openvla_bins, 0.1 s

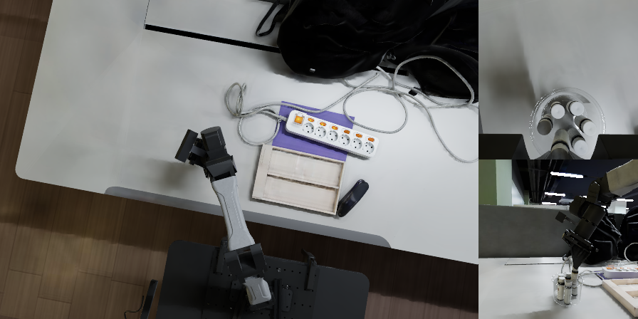R -90 -6 1380, -42 -17 89, 42 -91 3, 18. Camera 1508, -1 -7 -100

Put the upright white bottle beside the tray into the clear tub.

128 128 134 126 129 128 42
